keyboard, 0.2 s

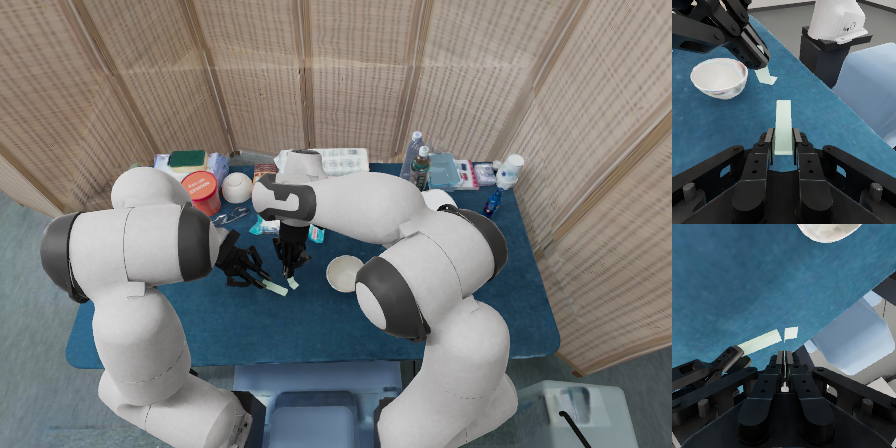R -118 955 438, -16 84 -52, 73 -26 -64, 2. L -197 1014 438, 75 57 -33, -41 0 -91, 18. Camera 1122, 1 85 52, 100 -1 0

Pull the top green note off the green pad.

R> d5 w2 x2 L> x17
